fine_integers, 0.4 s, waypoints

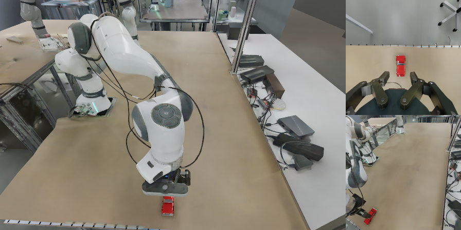R 488 -571 101, 0 0 -100, -100 0 0, 64. Camera 518 -853 716, -3 74 -67, 100 4 0
48846,-57070,10120,22187,-22176,10,6418

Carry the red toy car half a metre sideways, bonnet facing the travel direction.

done
